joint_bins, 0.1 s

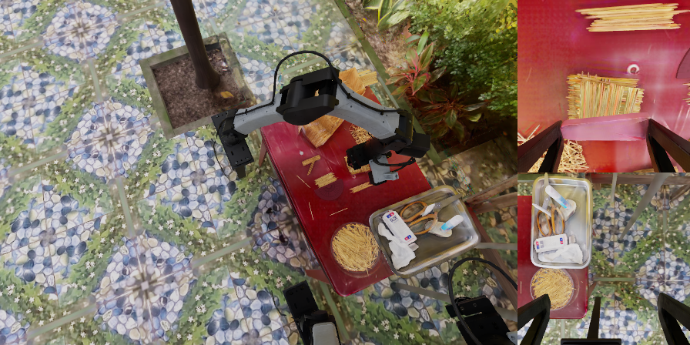R joints -12 78 98 -85 -5 -12, 276 -353 308, 44 0 -90, 1 -100 1, 98. L joints -34 130 106 -66 0 58, 361 66 41, 0 1 -100, -100 4 0, 74. Camera -49 -45 876, 10 23 -97, 92 -39 0

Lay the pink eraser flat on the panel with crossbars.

128 128 128 128 128 128 255 128 128 128 128 128 128 183
